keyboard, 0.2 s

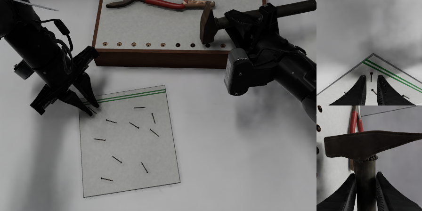R 75 605 455, -57 18 80, 7 -96 26, 21. L -187 687 351, 39 87 -29, 65 -4 76, 12. Camera 707, -8 89 45, 100 9 0

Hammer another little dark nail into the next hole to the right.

R> r3 j1 x21
